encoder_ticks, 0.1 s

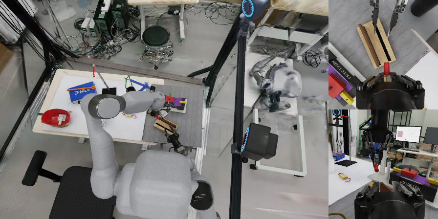R joints -97 69 15 128 -2 -9 -8, 373 -33 153, 83 52 -22, 55 -83 11, 32. L joints -68 -84 116 -99 -51 7 45, 439 49 165, 2 3 -100, -71 70 1, 14. Camera 62 -32 1294, 36 2 -93, 10 -99 1
939,2832,2218,3506,2029,1951,1953,32,1271,1092,3364,926,1472,2123,2564,14

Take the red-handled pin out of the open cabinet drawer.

967,2832,2234,3511,2102,1904,1905,32,1305,1097,3304,927,1562,2107,2586,0
